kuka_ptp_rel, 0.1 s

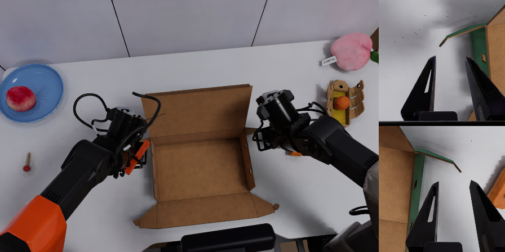R joints 30 99 -79 46 -8 19, 305 -180 111, 38 6 -92, 16 -99 0, 33. L joints -34 98 -79 46 11 -19, 305 173 114, 38 -6 -92, -19 -98 -1, 32. Camera 74 50 870, 34 -4 -94, -11 -99 0

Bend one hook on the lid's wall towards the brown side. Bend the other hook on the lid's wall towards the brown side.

R: PTP_REL {A1 -0.47, A2 1.03, A3 0.28, A4 -0.63, A5 0.52, A6 -0.32}
R: GRIP(33.2)
L: PTP_REL {A1 0.64, A2 0.71, A3 0.39, A4 -0.71, A5 -0.52, A6 0.38}
L: GRIP(33.1)
